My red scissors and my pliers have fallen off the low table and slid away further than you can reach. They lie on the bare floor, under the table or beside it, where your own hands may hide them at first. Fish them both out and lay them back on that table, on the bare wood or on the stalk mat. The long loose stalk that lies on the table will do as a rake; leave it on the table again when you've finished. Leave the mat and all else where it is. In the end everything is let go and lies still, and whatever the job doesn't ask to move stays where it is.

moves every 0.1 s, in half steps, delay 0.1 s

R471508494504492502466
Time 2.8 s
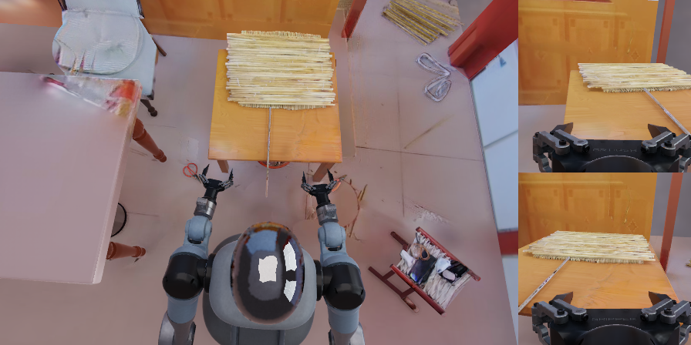C573 R558787338490527596599499511104e570764175 L457787344521528594598498479104e431765183

R443516488508484503466
R430530481506482504475e544484497
R457524485502488502493e548486502
R453524486502488502500
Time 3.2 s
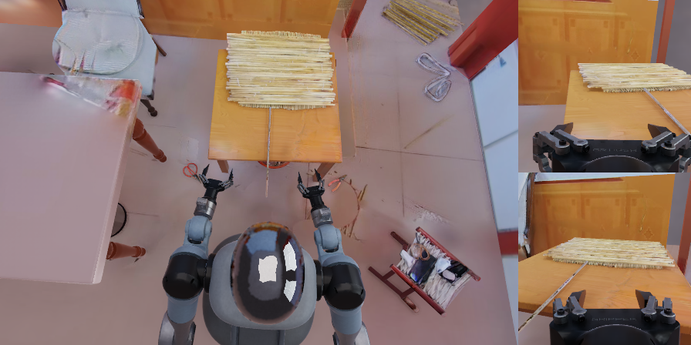C573 R549788337481521596598500519071e573763175 L457787344521528594598498479104e431765183

R441520487506484504500
R428528484506480506500e523500510
R457520489504488504500e525500510
R455522488504488502500
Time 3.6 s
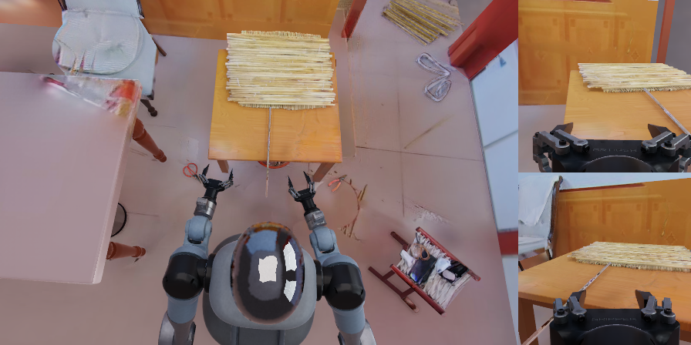C573 R537792334470516594595501531070e578762176 L457787344521528594598498479104e431765183

R441520487508484503500
R430528483506482506500
R457522489502488502500
R457520489504488502500
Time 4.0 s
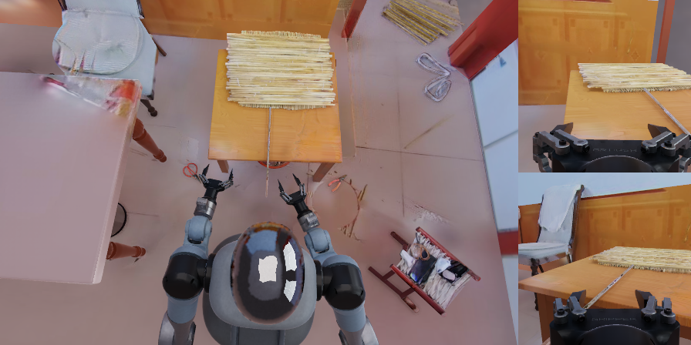C573 R526795331460511591592502540070e579763178 L457787344521528594598498479104e431765183

R441518487508484503500
R435526485506482504500e510514525
R457518489504488502500e510510521
R465516491504490502500
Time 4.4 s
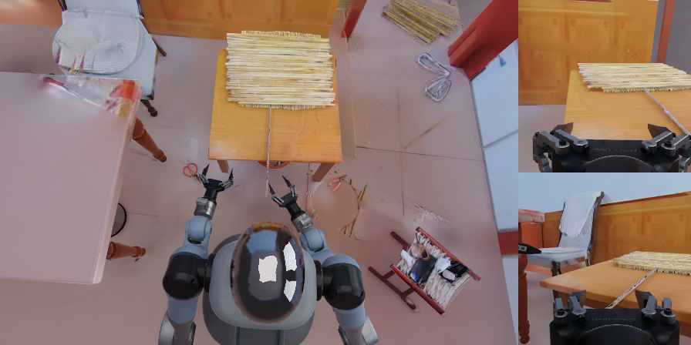C573 R515799329450505587587501550070e580766182 L457787344521528594598498479104e431765183

R463514491504490502500
R465516493502492502500
R471510494502494502500
R477510494502494502500
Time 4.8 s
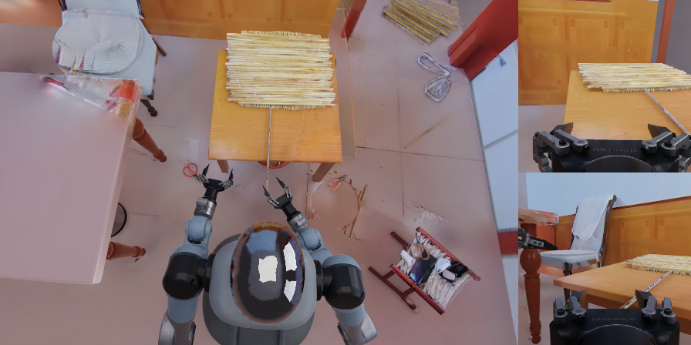C573 R508801327445502583583501555070e580768185 L457787344521528594598498479104e431765183

R482508495e509506513
R484508497502496502500e509504513
R486506495
R488508497500496500500
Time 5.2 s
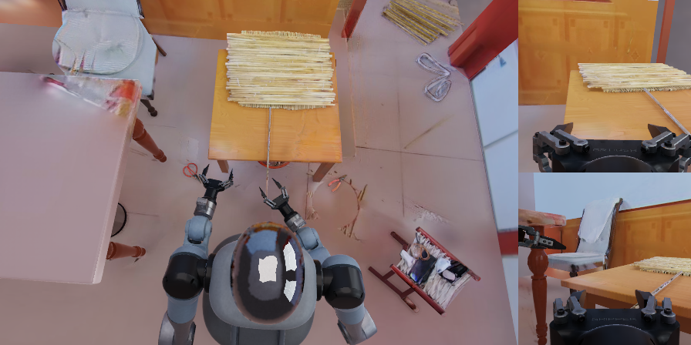C573 R504802326442500582582501558070e581769187 L457787344521528594598498479104e431765183

R484506495502496500500
R490502499
R496504498
hold
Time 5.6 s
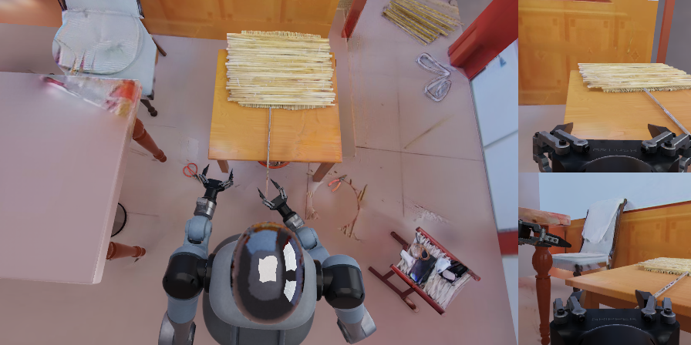C573 R502803326441500581581500559070e581769188 L457787344521528594598498479104e431765183

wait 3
R500522498
R502544496
R502554496
R500550498
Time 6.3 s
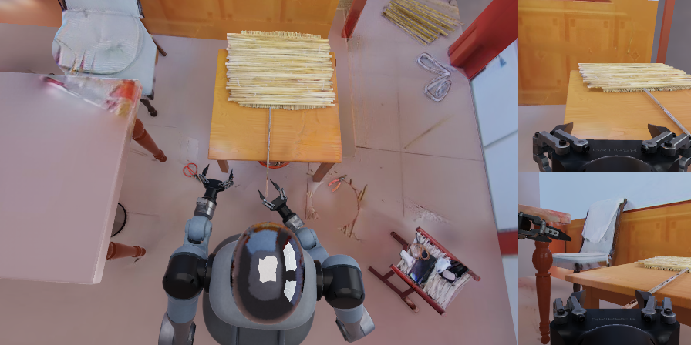C573 R503806326441499581581500559070e580770188 L457787344521528594598498479104e431765183

R516530501498502500489
R534514501498506500489e514494497
R542502501500510500483
R540500499500510500488
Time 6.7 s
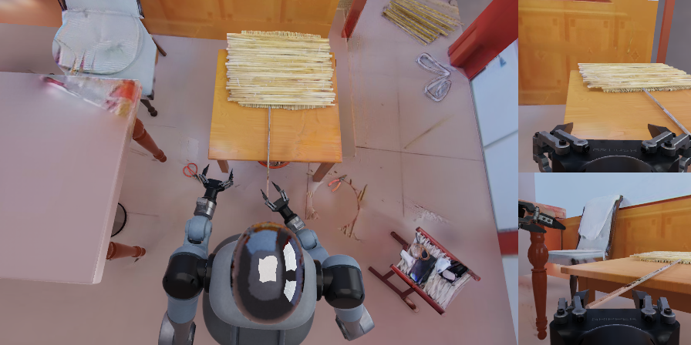C573 R506812326442499582582501558061e580771190 L457787344521528594598498479104e431765183

R534498499500510500482
R532496501500510500488
R530496502500510500482
R531494506500510500488
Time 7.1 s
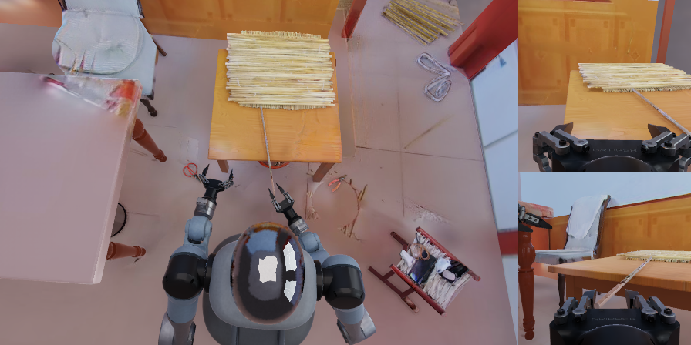C573 R513813326448500585585501552041e580769187 L457787344521528594598498479104e431765183

R529494508500510500482
R527496510500510500488
R525498512500510500473
R525498512500510500479
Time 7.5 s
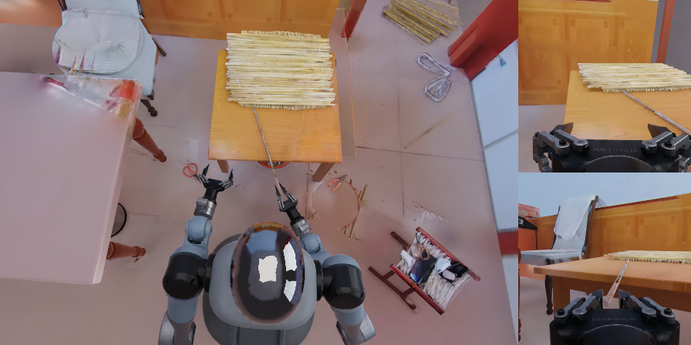C573 R519812327455500589589501545016e579768185 L457787344521528594598498479104e431765183

R517498507500506500489e506498502
R506498502500502500492e510498503
R500498500500500500492
R500498502500500500492
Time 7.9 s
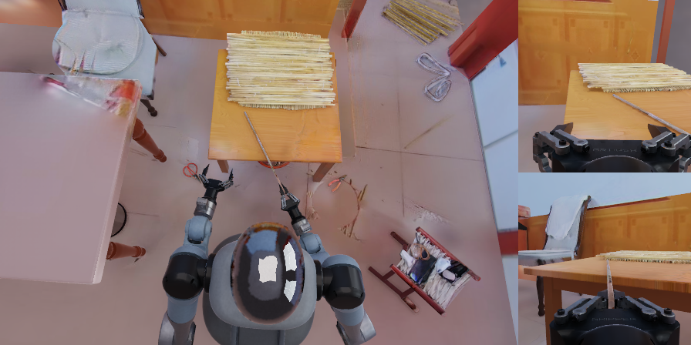C573 R522812328458500591591501542008e580768185 L457787344521528594598498479104e431765183

R502482500
R504466498
R511448491
R515440487
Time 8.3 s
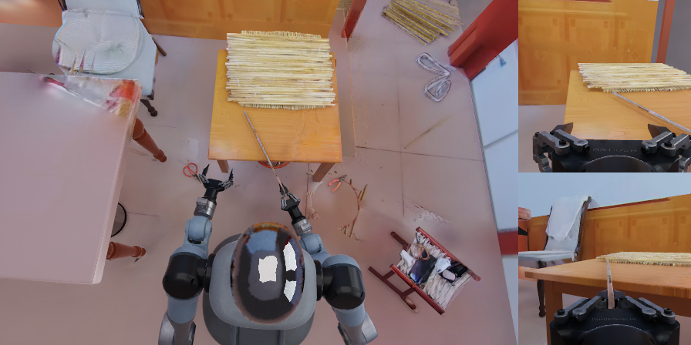C573 R522808328458500591591501542008e581767184 L457787344521528594598498479104e431765183

R509460491
R504482498
R502498500
hold
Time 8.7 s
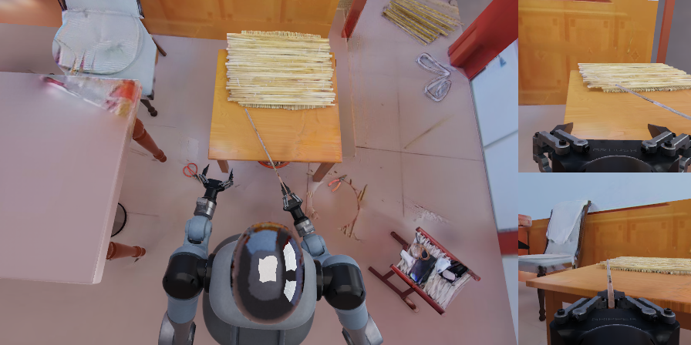C573 R523802326458500591591501542008e583764181 L457787344521528594598498479104e431765183

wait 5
R501496492499496508492 L484518481492494499500
R503492484497490516492 L469536460484488497500
R503494482497486518492 L462542451482486497500e473460464
R503500488499492512492 L475526468490490499500e448468482
R501500490499492512492 L483528465488494499500
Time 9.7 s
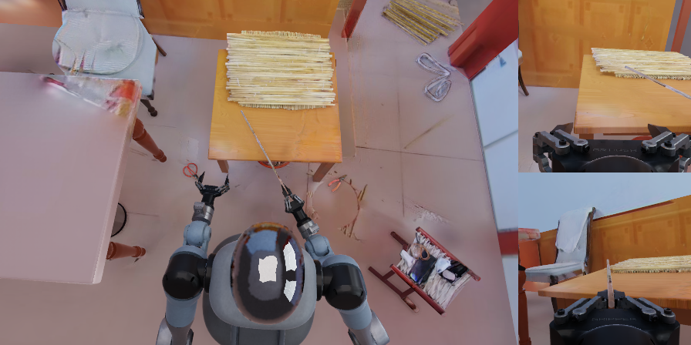C573 R523800324453497588588511547008e588762181 L451793338514535592599494487104e430761178

R499496484495490518492 L474536456484490495500
R503498484495488518492e512494503 L462542451482486497500e482464473
R499500488497492510492e498500498 L475526468488490499500e465472489
R503502492495494510492 L481526467488492499500
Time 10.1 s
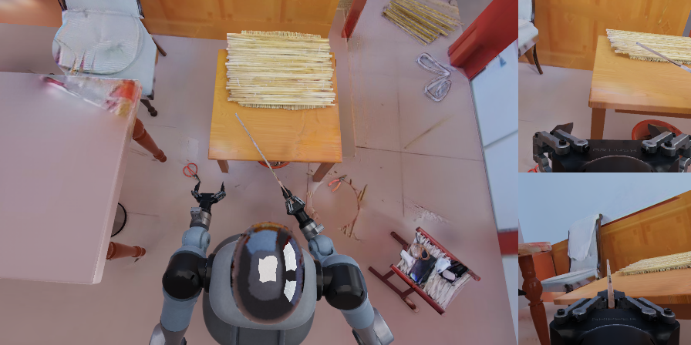C573 R524799321447492585582522553008e592761183 L445800330507545589600492496104e426754173

R497496486493488517492 L475536458484488497500
R499498486493486517492 L464544451482486497500e486470481
R499500492495492510492e500500500 L476526470490492497500e467476493
R495500492493492511492e498500498 L480530470488492499500
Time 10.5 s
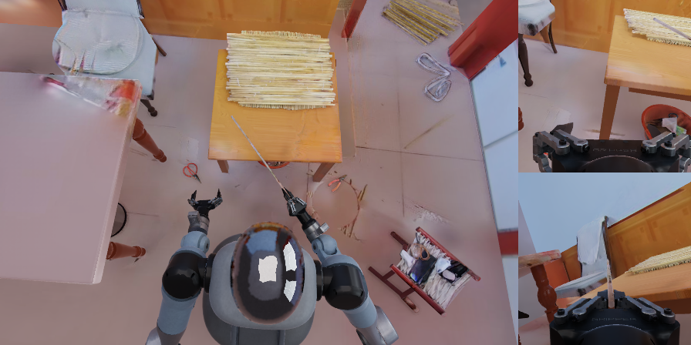C573 R524798319442490581575533558008e595760184 L440808322502554584599489505104e423750170

R497496490491490515492 L471544460484488497500
R497496488489486515492 L466550455482486495500e489484493
R498500494493492511492 L474534470488490499500e472486502
R498498494493492509492 L482536473486492501460
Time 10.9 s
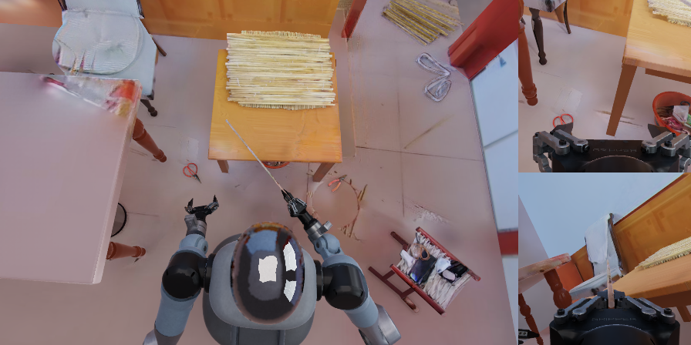C573 R523797317437489577566544560008e597759185 L434815315496563578598488514104e421747169

R493496492489488513492 L479550466482488497460
R493492492487486515492 L473556462482486495460e490500505
R494494496493492511492 L478534478490490499471e471494508
R494494496493492509492 L482536479488492499482
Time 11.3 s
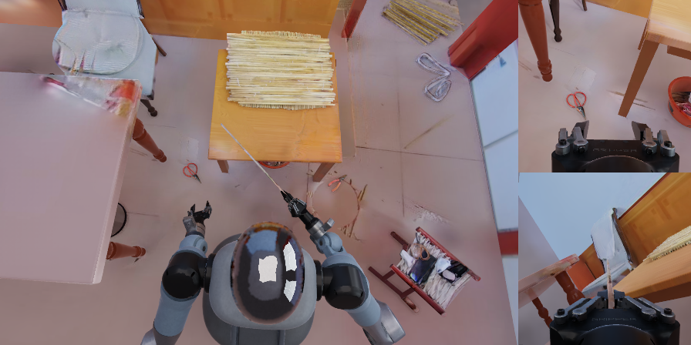C573 R522796315433489573557555561008e600758187 L429824309491571570596489524057e420747169

R492494495487488513492 L482552469484488495492
R492492495485486513492 L471560468482486497500
R492494499492492507492 L480538481488490499500e473504516
R492492499492492507492 L481538483490490499500e464504521
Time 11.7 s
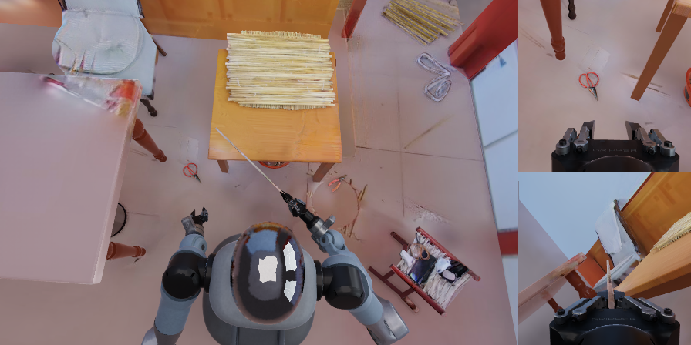C573 R521795314428490569548564560008e603757189 L425834303487579560594490533045e420749171

R488492497485490511492 L480552476484490499500
R488490499483488511492 L477564468480486498500
R490492499491492507492 L485538483490490497500e479508518
R492492501491492507492 L481538483490490499500e468506521
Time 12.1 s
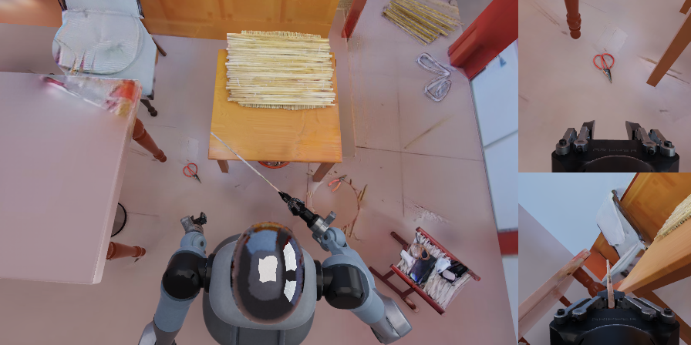C573 R519794314425492565540573556008e605757191 L422844298484585551591492542045e418752174

R488494499485490509492 L478554474484490499500
R486490501483488509492 L480564470482486495500
R490492501491492507492 L484540481488490497500e482510522
R490492503490494505492 L479538484488490499500e470508526
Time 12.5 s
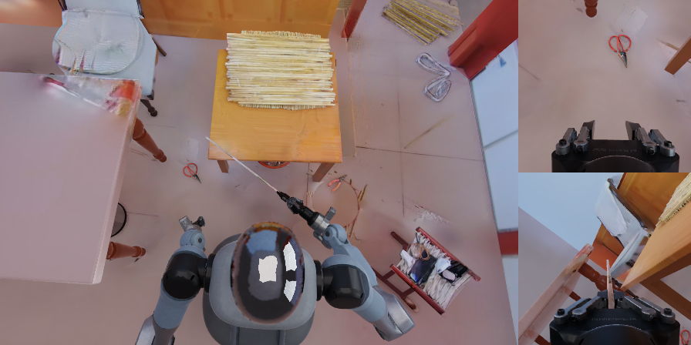C573 R517793314421494561532581550008e607756194 L418854292482590540587495550045e415755178

R484496503483490507492 L476552476484490499500
R482492505481488508492 L476562470482486497500
R490494505488494503492e498504506 L484540481488490499500
R482494505484492503492e499506508 L492512497e461494519
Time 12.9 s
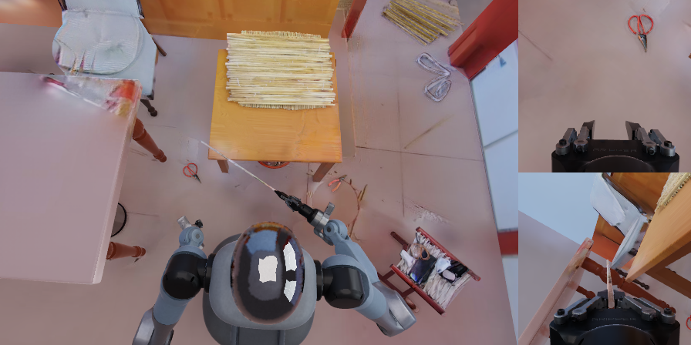C573 R515793314417497556526587542008e609756196 L414863287481594529583499556045e413757182

R473494508472488506492 Le449484518
R467488515468488507492
R465490515466488505492 L504502500
R459492517468490501492e522504554 Le477490508
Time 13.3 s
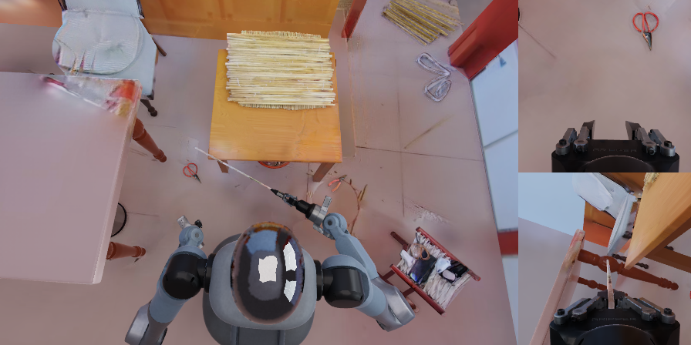C573 R510793316414505550520594526008e609758200 L413864287480594527582500557045e408756185

R456492522468490499492e525502564 Le471488512
R449500520467490495492
R448502526467494493492
R440502529467496493492e496520579
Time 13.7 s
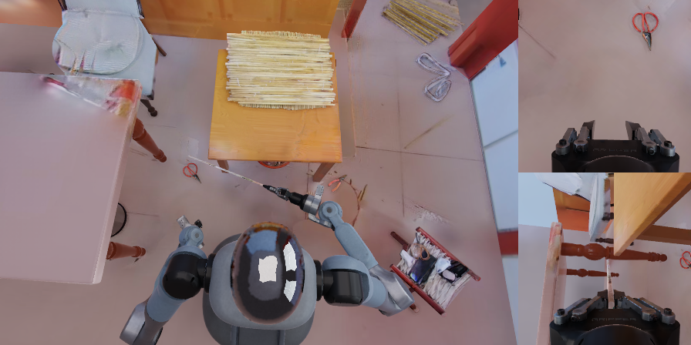C573 R501794320411521541522597498008e611761213 L413864287480594528582500557045e404755187

R436506533469498488492e499516594
R461504519485498491492 Le481492508
R458502521489500493492 Le479490510
R448522528479504486492e478520572
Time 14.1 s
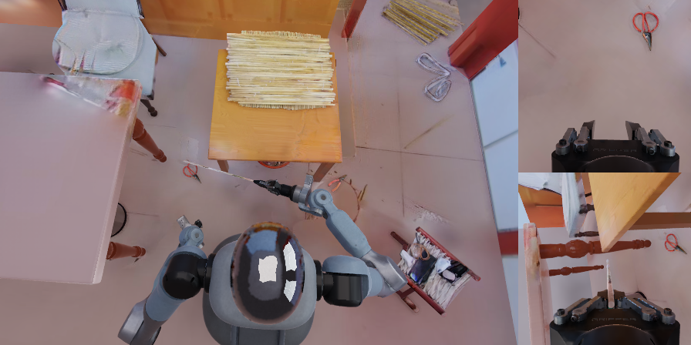C573 R491796325413534535529594480008e609765227 L413864287480594528582500558045e403755188

R446512528483504489492e480514576
R452520528487504487492
R446532530485504485492
R438530533487504485492
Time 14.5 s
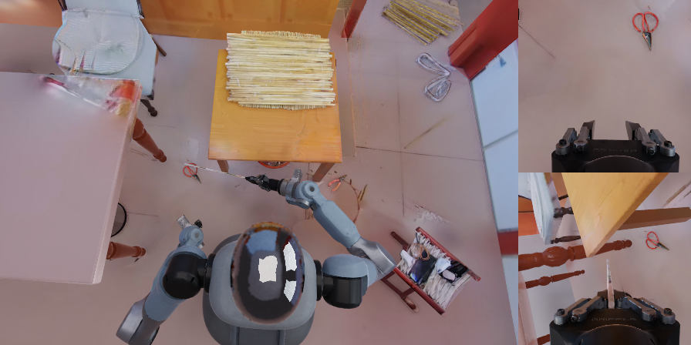C573 R481801331418548532538587467008e603769239 L413864287480594528582500557045e401754189

R464520523491504491492
R463522519493504491492 Le488494505
R456538526493506485492 Le486494505
R440536527493506485492
